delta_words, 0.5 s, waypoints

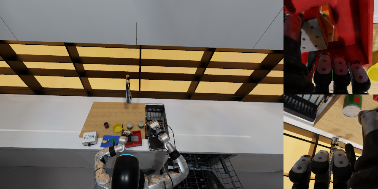R 87 795 433, -26 91 32, 38 40 -83, 42, tips -8 -68 143, -7 -124 145, 3 -82 91, 19 -84 92, 32 -91 85. L -68 928 397, 25 95 -18, 3 17 98, 43, tips -5 75 140, -4 132 141, 6 89 85, 19 95 84, 32 100 78. Camera 963, 2 71 71, 100 -3 0

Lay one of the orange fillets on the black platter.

R up 10 near 21 tipnear 2 ccw 3 tipleft 25 open 7t500501500i500499500 L right 1 up 71 near 2 tipaway 0 close 14t500499500i500500500
